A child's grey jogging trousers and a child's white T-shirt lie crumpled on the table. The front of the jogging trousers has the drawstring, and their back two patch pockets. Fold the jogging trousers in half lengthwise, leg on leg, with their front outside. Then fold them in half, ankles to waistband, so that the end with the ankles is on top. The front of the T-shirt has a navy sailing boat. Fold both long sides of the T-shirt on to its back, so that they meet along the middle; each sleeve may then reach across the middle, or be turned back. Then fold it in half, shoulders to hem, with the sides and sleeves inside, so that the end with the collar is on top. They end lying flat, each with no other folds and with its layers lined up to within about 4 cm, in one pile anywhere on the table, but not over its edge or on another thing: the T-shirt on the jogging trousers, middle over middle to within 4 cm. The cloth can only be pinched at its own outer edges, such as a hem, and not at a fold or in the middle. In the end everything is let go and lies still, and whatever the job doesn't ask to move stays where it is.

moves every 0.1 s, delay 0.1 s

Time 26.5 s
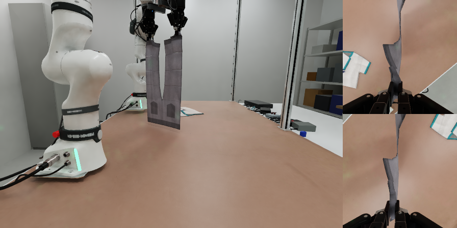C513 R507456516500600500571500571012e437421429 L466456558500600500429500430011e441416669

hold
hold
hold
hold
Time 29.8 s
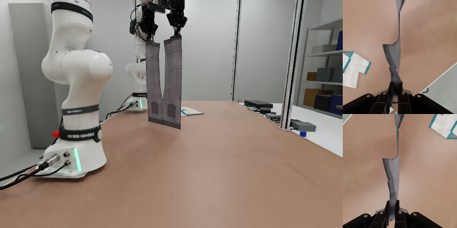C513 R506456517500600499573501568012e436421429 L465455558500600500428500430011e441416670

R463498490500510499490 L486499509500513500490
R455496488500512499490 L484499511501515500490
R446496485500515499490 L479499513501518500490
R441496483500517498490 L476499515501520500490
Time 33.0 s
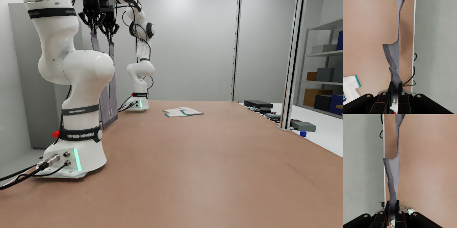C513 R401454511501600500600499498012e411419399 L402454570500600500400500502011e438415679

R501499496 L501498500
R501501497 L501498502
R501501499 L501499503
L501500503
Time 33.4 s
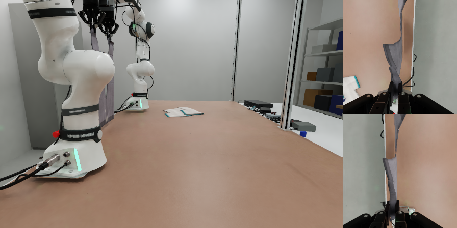C513 R401454510500600500600500498012e412419398 L402453569499600499400499501011e437415678

L502501503
L502501503
L501500502
hold
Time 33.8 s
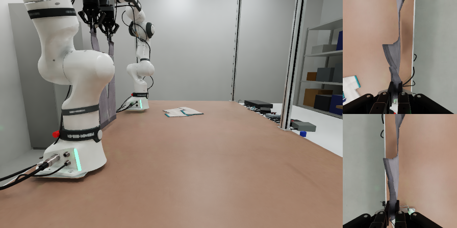C513 R401454510500600500600500498012e412419398 L402454569500600500400500502011e437415678

hold
hold
hold
hold
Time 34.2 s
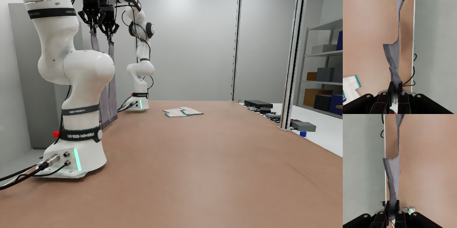C513 R401454510500600500600500498012e412419398 L402454569500600500400500503011e437415678

hold
hold
hold
hold
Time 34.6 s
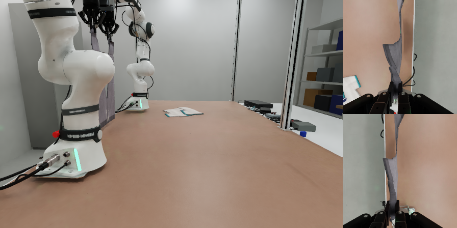C513 R401454510500600500600500498012e412419398 L402454569500600500400500503011e437415678

hold
hold
hold
hold
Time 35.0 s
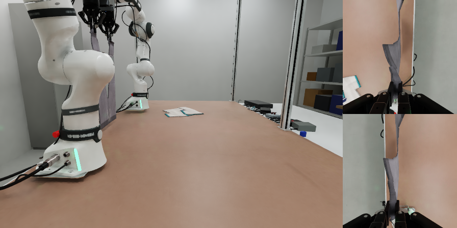C513 R401454510500600500600500498012e412419398 L402454569500600500400500503011e437415678

hold
hold
hold
hold
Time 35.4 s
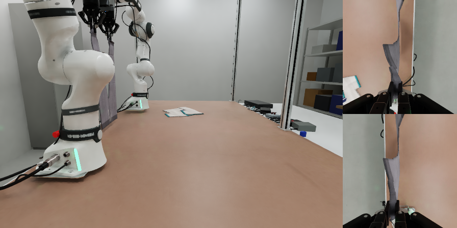C513 R401454510500600500600500498012e412419398 L402453569500600500400500503011e437415678

hold
hold
hold
hold
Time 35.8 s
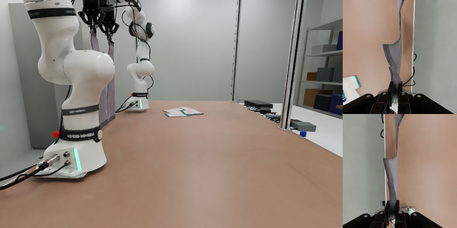C513 R401454510500600500600500498012e412419398 L402453569500600500400500503011e437415678

hold
hold
hold
hold
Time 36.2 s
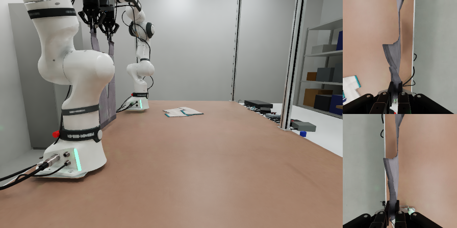C513 R401454510500600500600500498012e412419398 L402453569500600500400500503011e437415678

hold
hold
hold
hold
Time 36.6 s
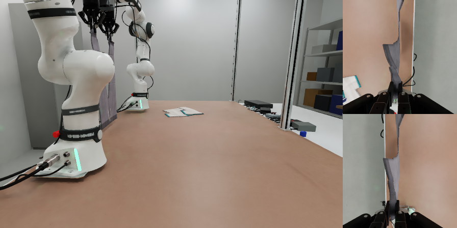C513 R401454510500600500600500498012e412419398 L402453569500600500400500503011e437415678

hold
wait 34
R502502500 L503502500
R504504500 L505504500
R511509500 L511509499
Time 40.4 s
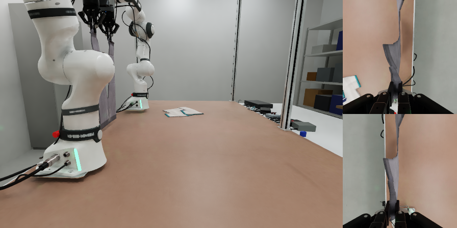C513 R401454510500600500600500498012e412419398 L403454570500600500400500503011e438415678

R517514499 L516513498
R526517498 L525514498
R533518496 L532514498
R541518495 L542514498
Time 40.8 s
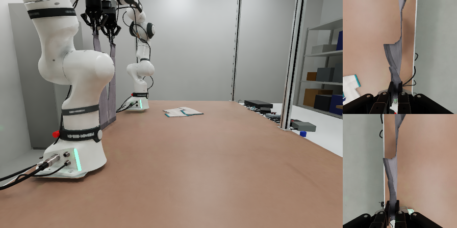C513 R406457511500600499600500499012e412419399 L407458570499600501400499501011e439416680

R547518493 L548514498
R554520491 L555516497
R559521489 L560518498
R565538488 L567535498
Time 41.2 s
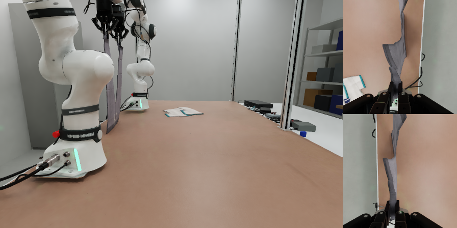C513 R420462512500600499600500499012e413419399 L421462569499600501400499501011e441416683

R570554487 L572552498
R573564486 L575561499
R575567485 L577564500
R575556485501500502490 L578552501500502501490
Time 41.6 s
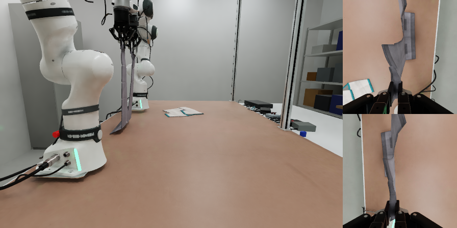C513 R443477512500600499600500498012e415419398 L443479568499600501400499501011e444417687

R574545486501500504490 L578540500499502503490
R573536489501500509490 L578530498499501508490
R574533494500500512490 L580526496499501511490
R573547498500500515490 L579540493500501514490
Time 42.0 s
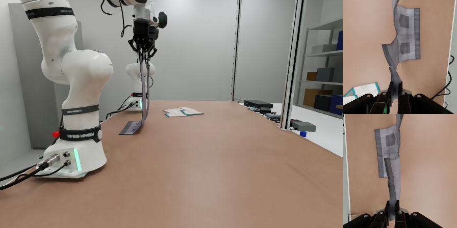C513 R466489508494600500600506499012e419418402 L466491570492600500400492502011e446417686

R572561502500501518490 L578556489500501516490
R571573506500501520490 L579569485501500516490
R571579507500501520490 L581576483502500515490
R572581508500501520490 L584578482503500513490
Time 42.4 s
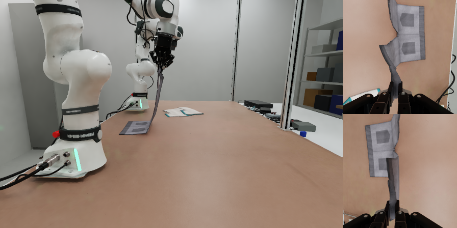C513 R489509507478597500597522499012e431419417 L486509572471596498404472502011e448418673

R572580509500501519490 L589579480503501512490
R574579510500501519490 L592580479504502511490
R574578510500501519490 L592583481505503512490
R574577509500501519490 L591586481505504514490
